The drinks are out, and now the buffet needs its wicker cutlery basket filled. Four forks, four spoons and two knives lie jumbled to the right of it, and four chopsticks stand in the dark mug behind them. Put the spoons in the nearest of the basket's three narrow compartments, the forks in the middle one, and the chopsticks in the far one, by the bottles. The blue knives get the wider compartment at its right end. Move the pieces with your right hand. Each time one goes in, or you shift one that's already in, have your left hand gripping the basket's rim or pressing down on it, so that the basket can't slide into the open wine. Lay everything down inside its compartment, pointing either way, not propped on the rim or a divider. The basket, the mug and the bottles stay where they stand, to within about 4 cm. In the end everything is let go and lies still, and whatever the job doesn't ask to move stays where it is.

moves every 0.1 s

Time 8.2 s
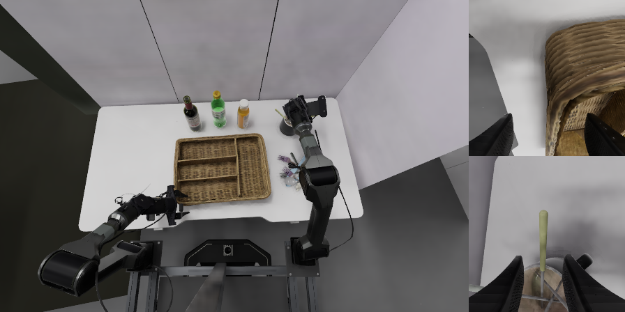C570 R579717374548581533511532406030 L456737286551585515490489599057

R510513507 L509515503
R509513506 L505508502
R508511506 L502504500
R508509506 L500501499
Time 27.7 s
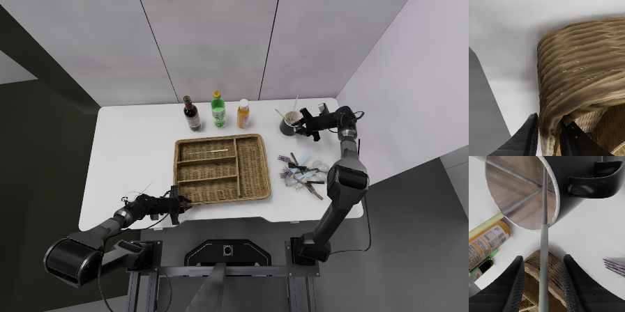C570 R566723364446581524550554432029 L457739286551585516491487599017

R494510503
R495511503
R495511503
R496509501
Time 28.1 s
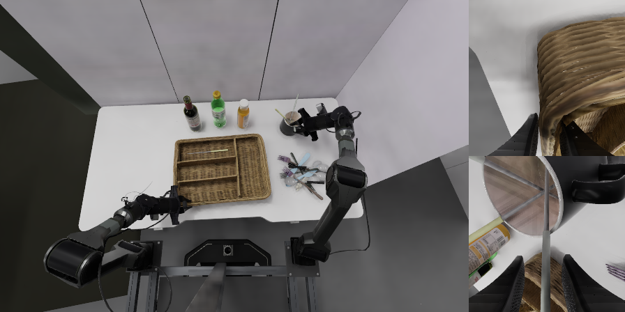C570 R565725365446581524550554432029 L457739286551585516491487599017

R497507500
R497505499
R497505499
R498505499
R498505499
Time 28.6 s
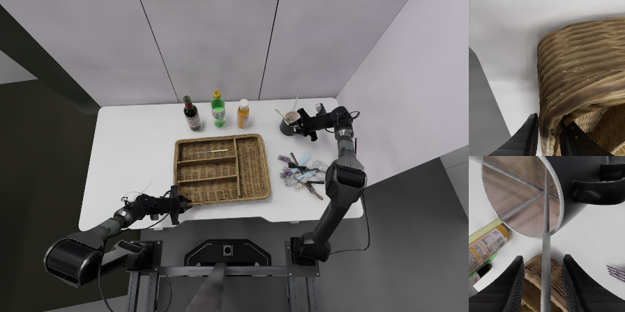C570 R565726365447581524550554432029 L457739286551585516491487599017

R498504499
R499503499
R500502499
hold
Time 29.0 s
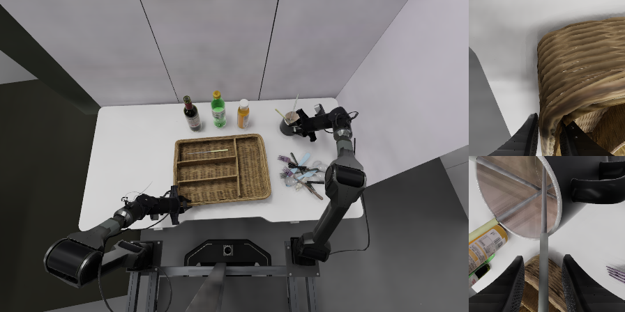C570 R564727365447581524551553432029 L457739286551585516491487599017

hold
hold
hold
R500499500500499500470
R500499500500500500470
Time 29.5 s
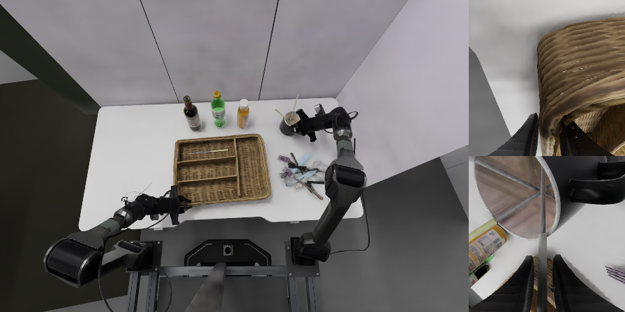C570 R564727365447582524551553432010 L457739286551585516491487599017

R500499500500500501486
R500499501500500501495
R500499500500499500495
R501499501500500500495
R500496499
R499493496
R496485490504501498495
R493478484507502497495
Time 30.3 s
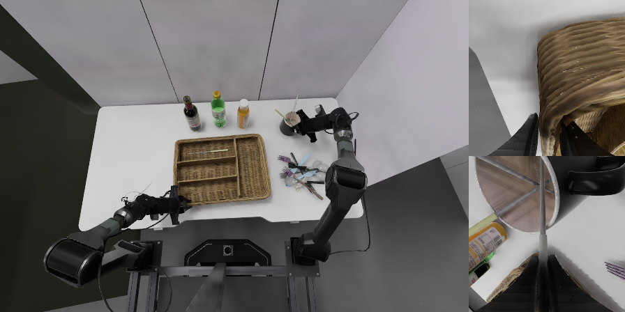C570 R564725362448582525551553432006 L457739286551585516491487599017

R489472480512504495495
R486468480516505493495
R484465480519506493495
R484464481520506493495
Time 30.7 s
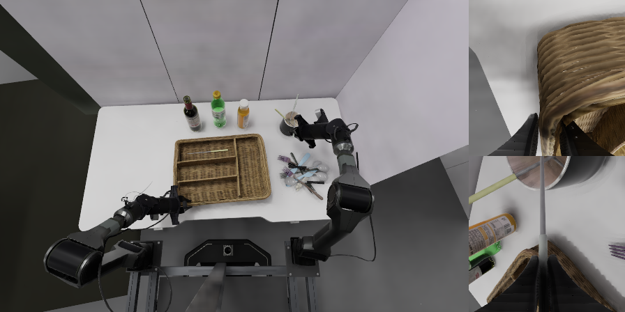C570 R560717356455581537552558437006 L457739286551585516491487599017

R490475488514504495495
R496486496508502498495
R499494500504501499495
R499497500
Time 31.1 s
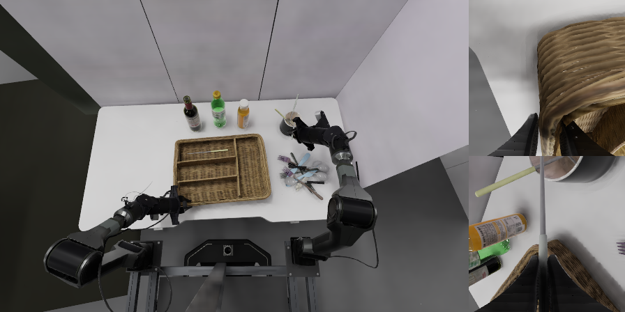C570 R558712353459578548552563442006 L457739286551585516491487599017

R499497500
R499496500
R499496501
R499498500
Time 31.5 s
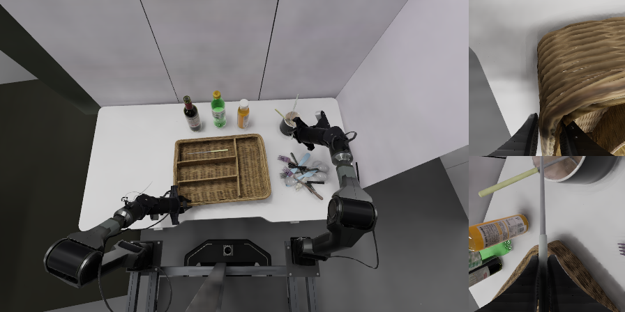C570 R558711353459577549552564443006 L457739286551585516491487599017

hold
hold
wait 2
R497500498500498499495
R493499495501496499495
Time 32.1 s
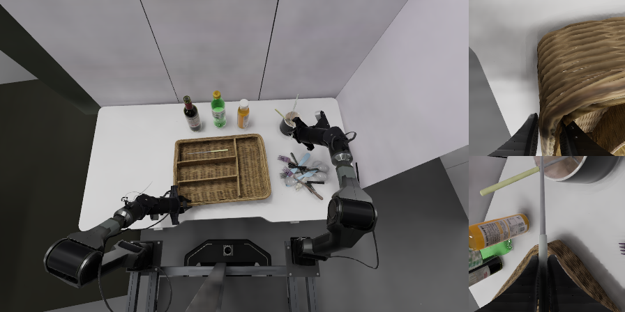C570 R557711352459577549553564444006 L457739286551585516491487599017

R485498489503490497495
R479497484505486495495
R472495480507482494495
R468495478508480494495
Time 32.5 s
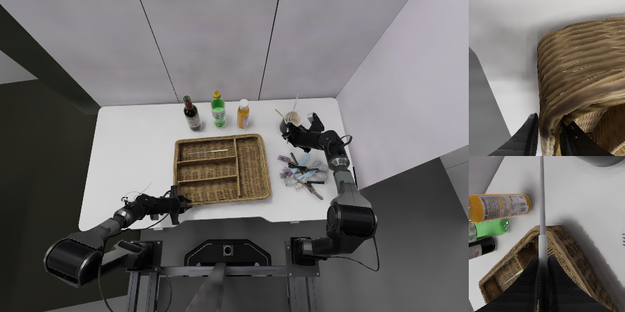C570 R550709347455576547564564457006 L457739286551585516491487599017

R467495477509479494495
R467494477510478494495
R468495478510478494495
R468495479510479494495
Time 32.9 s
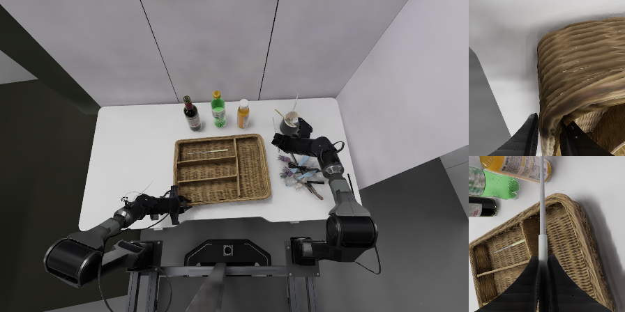C570 R539707339449574543576563482006 L457739286551585516491487599017

R469498484510479493495
R471500489510479491495
R473504496509480490495
R475506501508480489495
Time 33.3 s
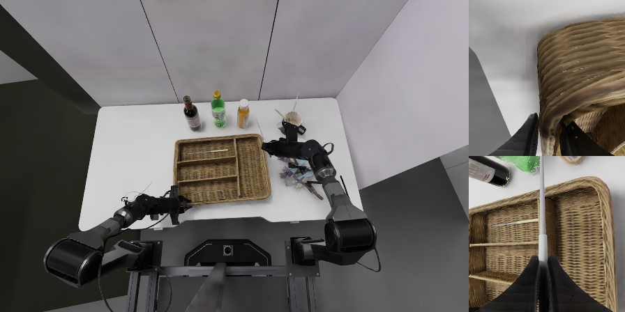C570 R529707335444574539582557508006 L457739286551585516491487599017

R477509505508480488495
R477510509508479487495
R477510509508479488495
R477510509508479488495
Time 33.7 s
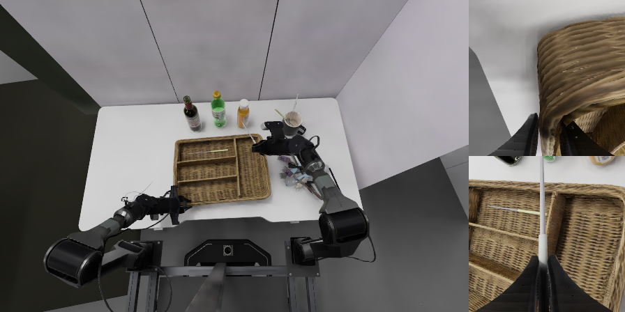C570 R521710336445577533583546532006 L457739286551585516491487599017

R477510508508478489495
R477510508507478489495
R476511507507477489495
R476511506506477490495
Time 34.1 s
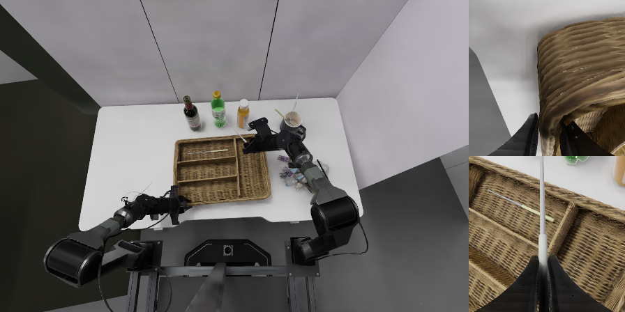C570 R513712339446580528576533556006 L457739286551585516491487599017

R476511505506477490495
R476511505506477491495
R476511505506476491495
R477511505506476492495
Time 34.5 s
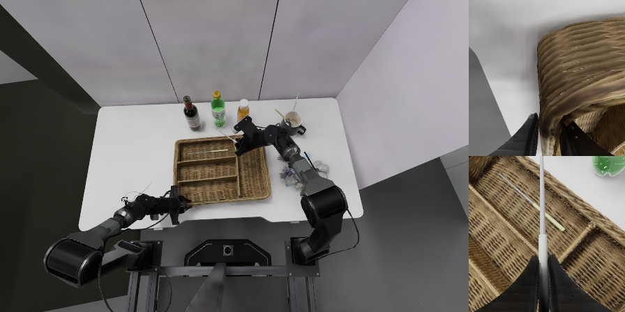C570 R506715341447582521564523573006 L457739286551585516491487599017

R477512505506476492495
R477512504506476492495
R477512504506476493495
R477511504506476493495
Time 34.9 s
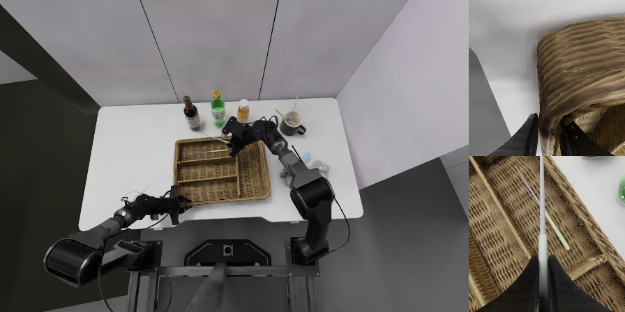C570 R496718343447584513540511591006 L457739286551585516491487599017

R477511505506476494495
R477511505506476494495
R477512504506475495495
R478512504506475495495
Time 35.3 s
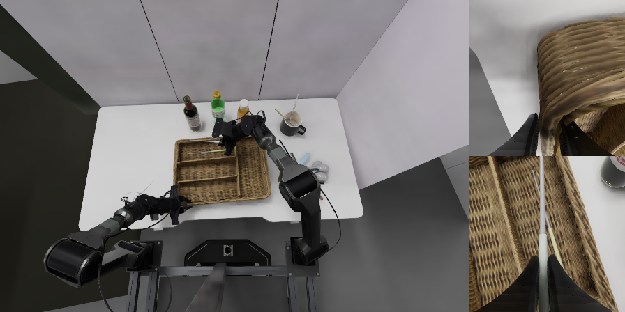C570 R488720345448585507518503598006 L457739286551585516491487599017

R481516503505478496495
R483519503503480496495
R489528502501486496495
R494535500500490497495
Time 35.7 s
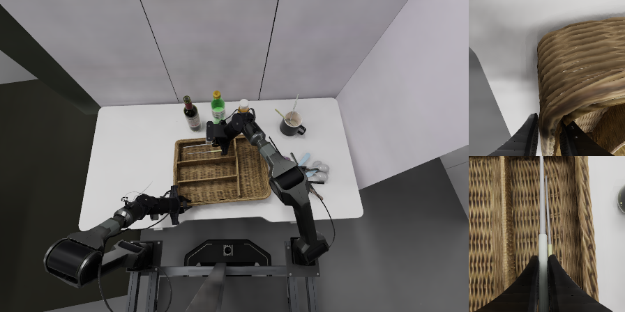C570 R481727346449586499494498600006 L457739286551585516491487599017

R499538500499495497495
R501536501500497498495
R501533501
R500523500
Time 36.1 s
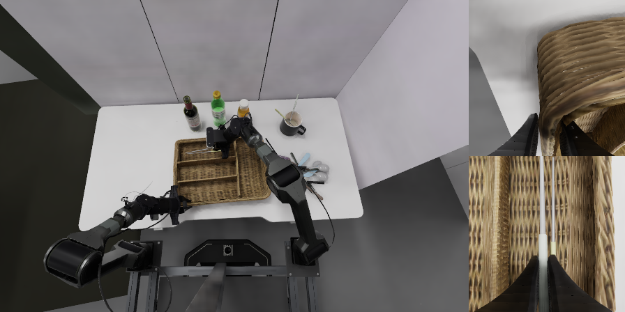C570 R481737346451587497490498599006 L457739286551585516491487599017

R500519500
R500518499
R500518499
R500518499
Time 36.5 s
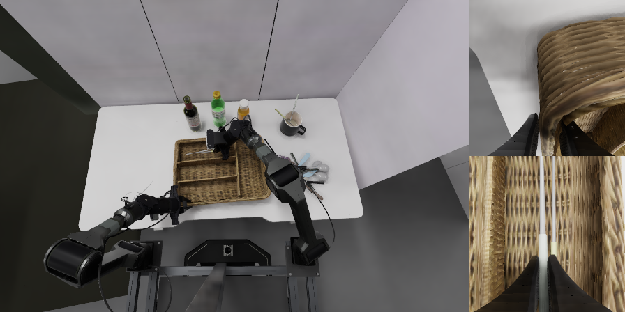C570 R481740346451587498490497599006 L457739286551585516491487599017

R501517499
R501516499
R501515499
R501515499
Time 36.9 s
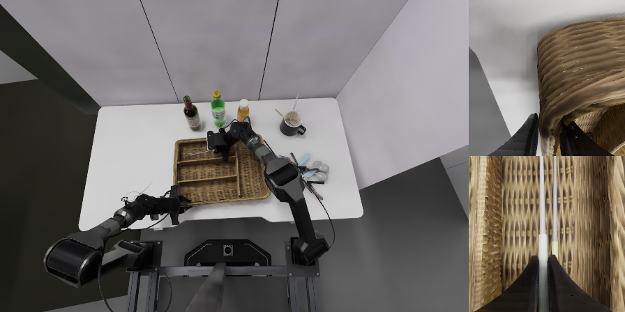C570 R481744346451587497490497599006 L457739286551585516491487599017

R501512499
R501509499
R501507499
R501507499
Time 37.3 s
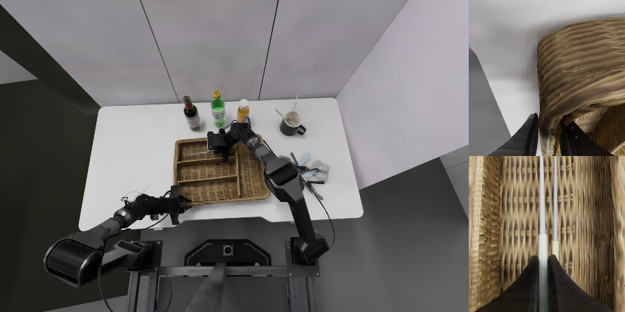C570 R481745346451587497490497599006 L457739286551585516491487599017

R501507498
R501505499
R501503500
hold
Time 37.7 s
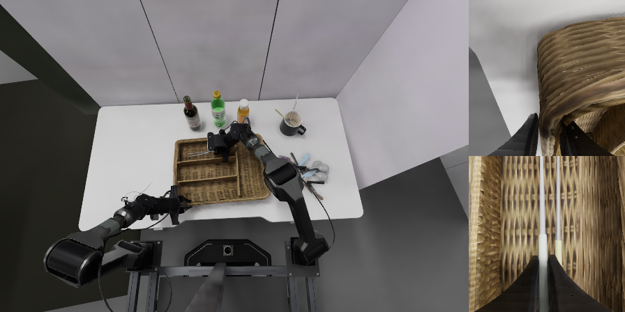C570 R481747345451587496490498599006 L457739286551585516491487599017

hold
hold
hold
R500499500499501500515
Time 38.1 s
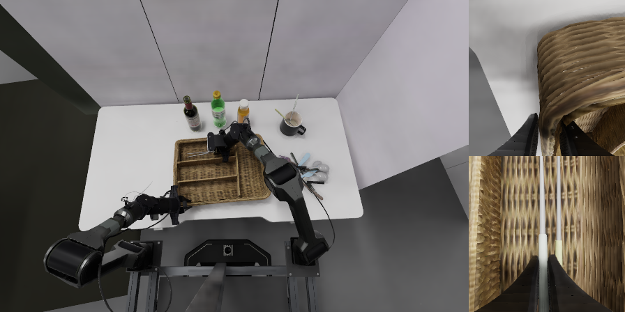C570 R481747345451587496490499599006 L457739286551585516491487599017

R500499500499501500515
R500499500500500500510
hold
hold
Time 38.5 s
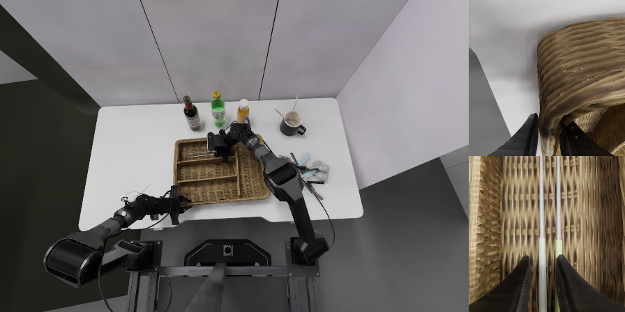C570 R481747345451587496490499600019 L457739286551585516491487599017

hold
R500495500
R500491500
R500480501
R500470500
R502460500
